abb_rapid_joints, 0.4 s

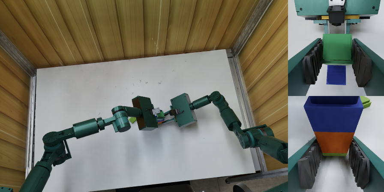R joints -67 85 97 -34 62 75 -120, 408 -91 25, -13 82 -56, 99 15 -1, 32. L joints 35 89 -10 -62 -61 41 9, 405 -65 117, 9 -63 -77, -99 -14 0, 32. Camera 47 33 1385, 35 -2 -94, -11 -99 -2
T_ROB_R: MoveAbsJ [-67.5,84.6,97.3,-33.8,62.1,75.4,-120.0], vmax, fine, tool0;
T_ROB_R: g_MoveTo 31.9;
T_ROB_L: MoveAbsJ [35.1,89.2,-10.0,-62.2,-60.5,41.4,8.9], vmax, fine, tool0;
T_ROB_L: g_MoveTo 32.1;

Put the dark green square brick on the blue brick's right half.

T_ROB_R: g_MoveTo 0.0;
T_ROB_L: MoveAbsJ [35.3,89.1,-9.8,-62.1,-60.4,40.8,8.9], vmax, fine, tool0;
T_ROB_L: g_MoveTo 0.0;
